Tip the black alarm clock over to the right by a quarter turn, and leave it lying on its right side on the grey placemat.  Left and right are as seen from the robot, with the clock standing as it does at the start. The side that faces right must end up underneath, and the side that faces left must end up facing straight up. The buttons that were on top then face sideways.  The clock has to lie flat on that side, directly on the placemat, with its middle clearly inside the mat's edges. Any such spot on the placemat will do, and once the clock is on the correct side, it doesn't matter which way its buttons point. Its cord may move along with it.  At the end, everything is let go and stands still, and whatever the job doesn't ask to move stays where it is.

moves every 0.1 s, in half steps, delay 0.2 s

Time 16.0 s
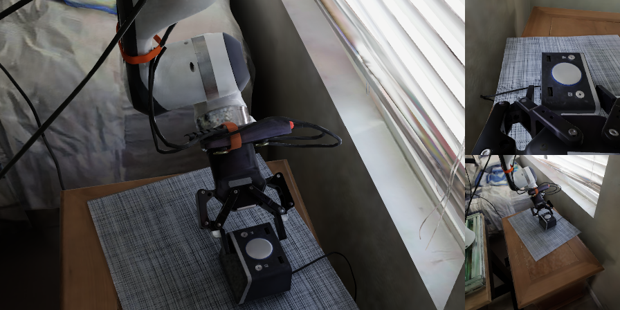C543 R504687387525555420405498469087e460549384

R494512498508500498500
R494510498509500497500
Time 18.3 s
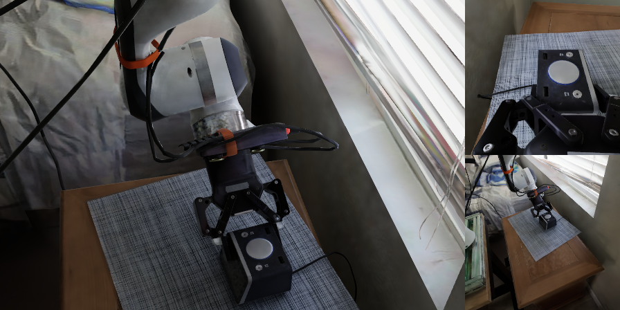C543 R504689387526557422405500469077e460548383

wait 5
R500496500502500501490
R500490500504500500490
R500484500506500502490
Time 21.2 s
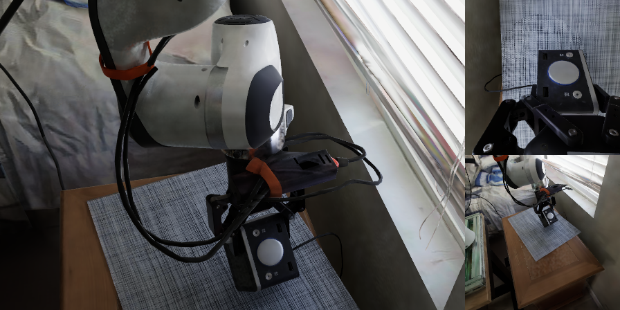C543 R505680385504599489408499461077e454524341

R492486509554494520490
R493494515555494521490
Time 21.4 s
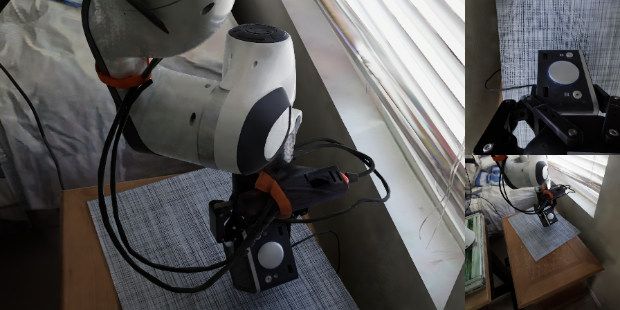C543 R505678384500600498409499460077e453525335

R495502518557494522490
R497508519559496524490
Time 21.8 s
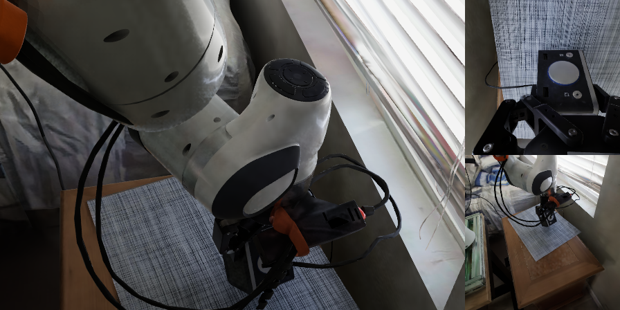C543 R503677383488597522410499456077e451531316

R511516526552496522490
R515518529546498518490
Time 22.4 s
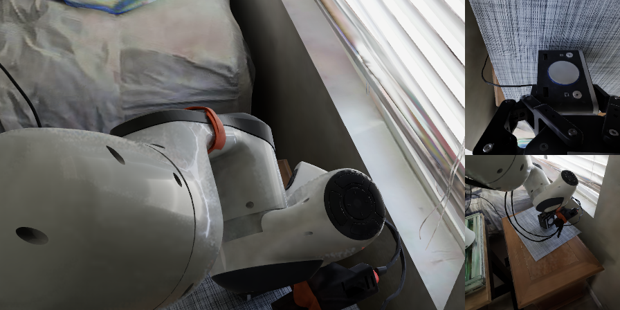C543 R503682383475584549411500454077e448551296

R504510517507498504490
R503512514
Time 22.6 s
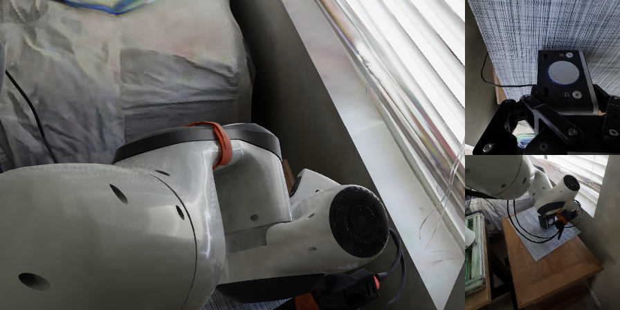C543 R504683384474582551411500454077e448554295

R502514511
R501518510
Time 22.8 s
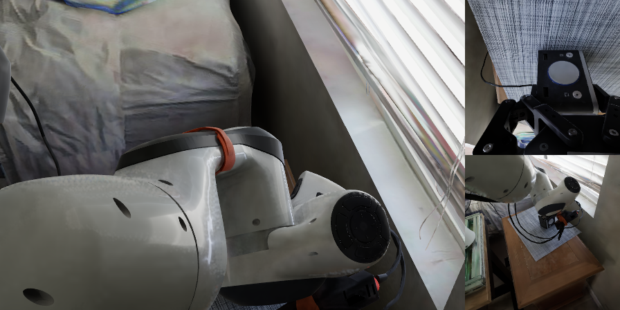C543 R504683385474582552411501454077e449556294

R501524510
R501528510
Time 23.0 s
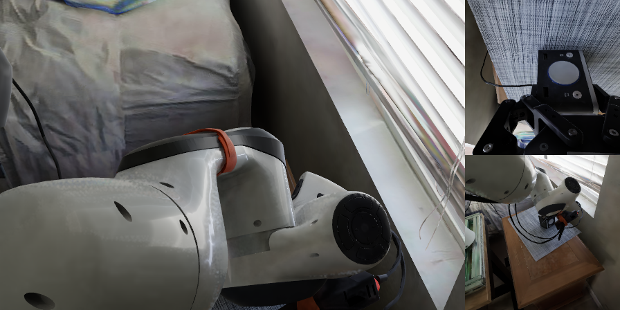C543 R504684385474581552411500454077e449556294

R500500500500500500490
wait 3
R500500500500500500514
R498500499500500500510
R500492493500500500510
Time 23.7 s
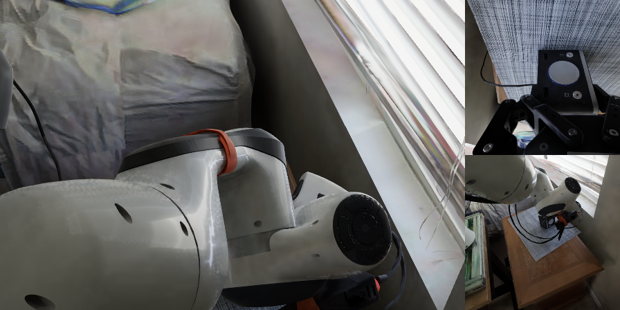C543 R504684385474581552411500454077e449556294

R501484487500500500505
R508462472
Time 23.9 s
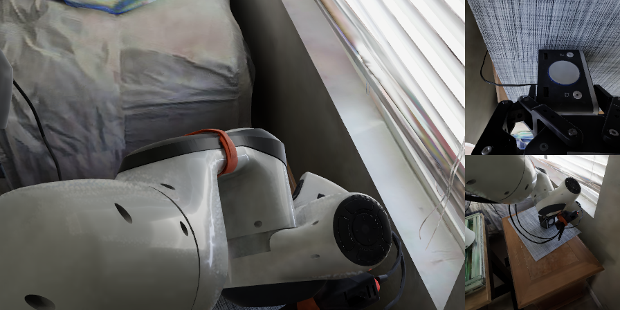C543 R504683385474581552411501454087e449556294

R513442458
R514408449
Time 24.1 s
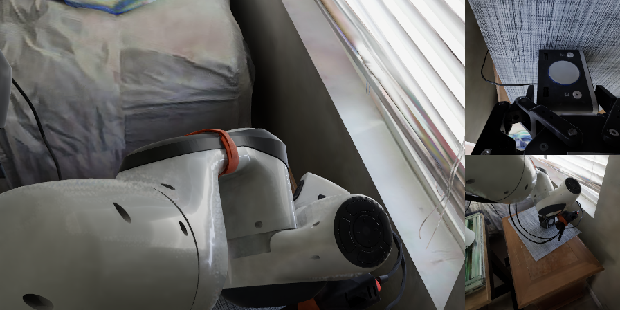C543 R505682384474581553411501454087e448555294

R514384442
R504364453
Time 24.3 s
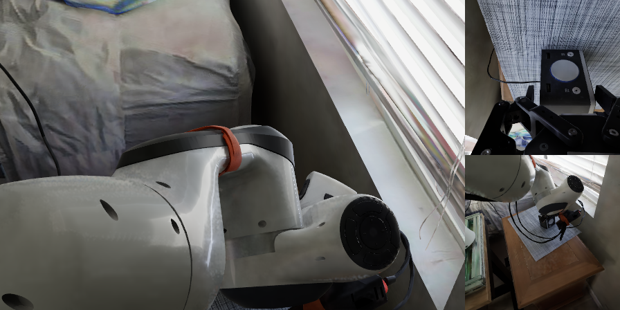C543 R507678381475581554411502455087e445553293

R495352463493498503500
R484394477493496503500
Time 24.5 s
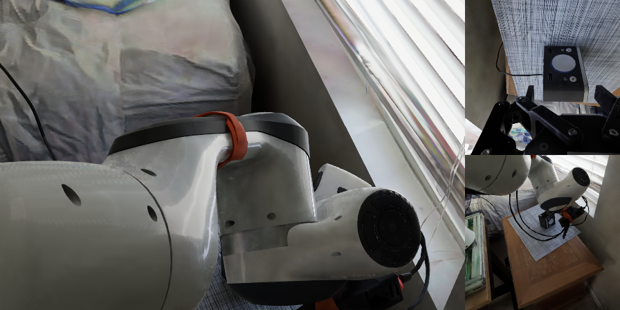C543 R510668377475580555410503456087e442548291

R478440486493496503500
R475480491493496503500
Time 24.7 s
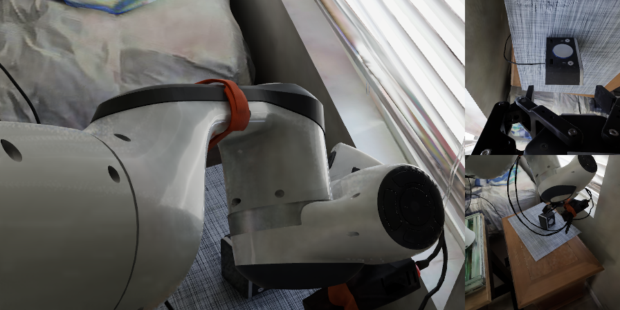C543 R511657376476580555411503455087e438543291

R477498495497498505500
R482502495
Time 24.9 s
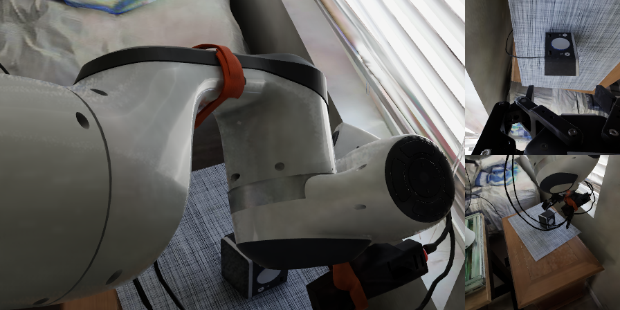C543 R510655375475581553411502454087e437539292

R487500494
R490500493
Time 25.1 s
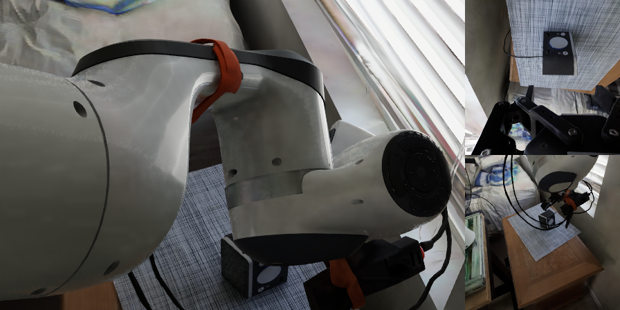C543 R509655376474581553411502454087e436539292

R494500494
R496500495
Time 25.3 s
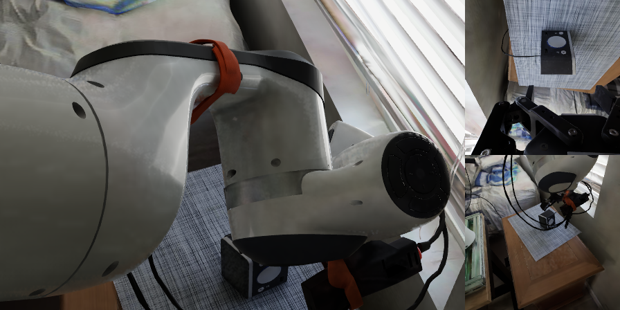C543 R509655375474581553411501454087e436539292

hold
hold
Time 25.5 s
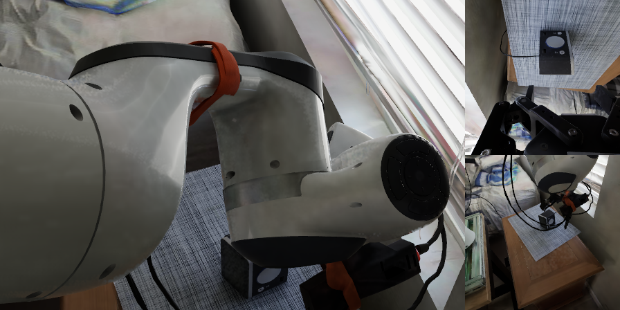C543 R508655375473581553411501454087e436539292

hold
hold
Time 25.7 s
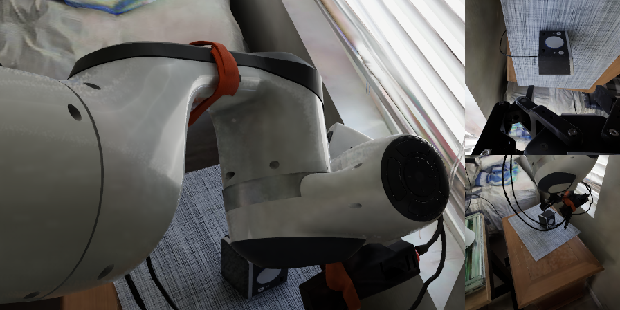C543 R508655375473581552411501454087e436539292

hold
hold
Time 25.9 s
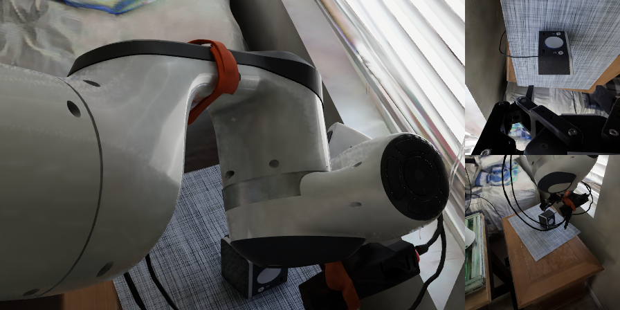C543 R508655375473581552411500454087e436538292

hold
hold
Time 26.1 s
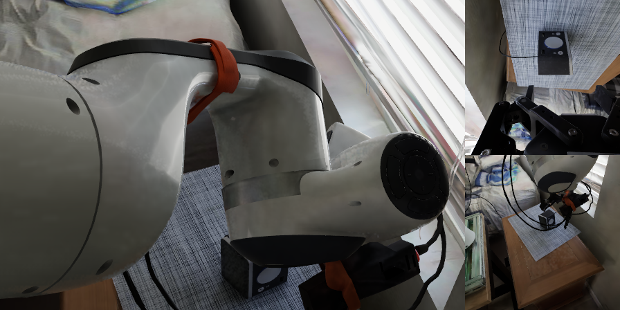C543 R508655374473581552411500454087e436538292

hold
hold
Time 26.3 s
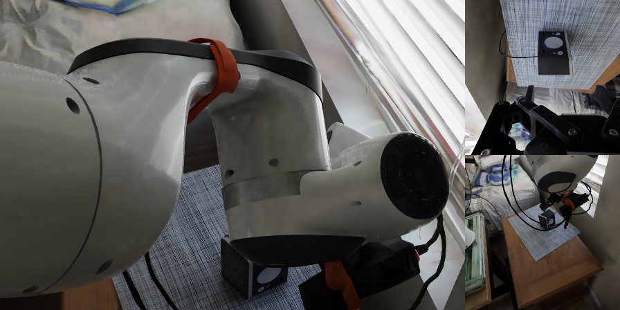C543 R508655374473581552411500454087e436538292

hold
hold
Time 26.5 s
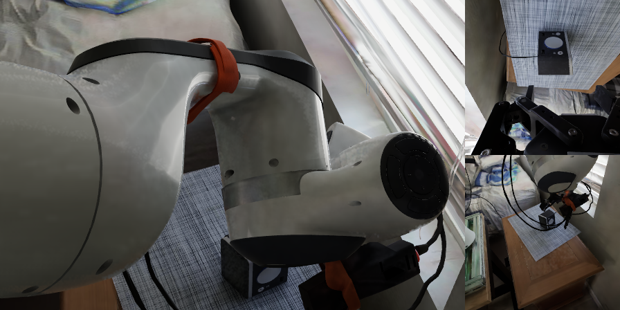C543 R508655374473581552411500454087e436538292

hold
hold
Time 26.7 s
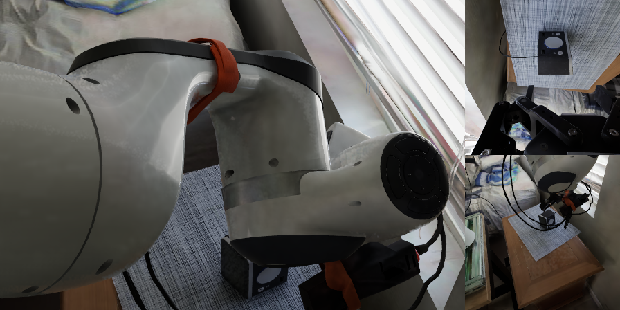C543 R508655374473581552411500454087e436538292

hold
hold
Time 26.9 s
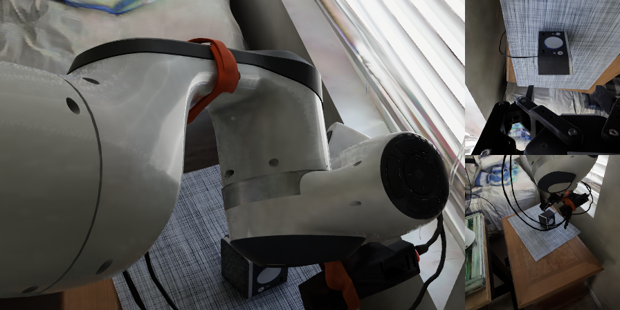C543 R508655374473581552411500454087e436538292

hold
hold
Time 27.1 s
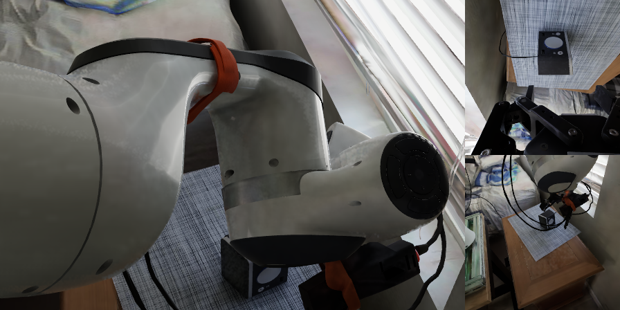C543 R508655374473581552411500454087e436538292

done
